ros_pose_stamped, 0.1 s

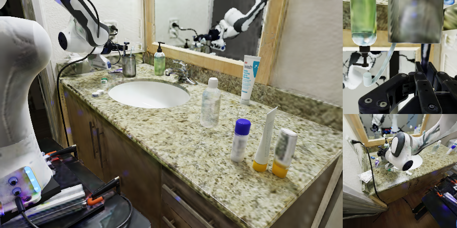R 677 441 153, 98 13 -17, -13 99 -1, 12. Camera -92 -580 377, 67 60 -43, 67 -74 2
pose: {position: {x: 0.6765, y: 0.4411, z: 0.1528}, orientation: {x: -0.052, y: 0.762, z: 0.039, w: 0.644}}
gripper: {position: 0.0117}

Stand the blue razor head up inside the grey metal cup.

pose: {position: {x: 0.6825, y: 0.4402, z: 0.1363}, orientation: {x: -0.046, y: 0.759, z: 0.041, w: 0.648}}
gripper: {position: 0.0002}
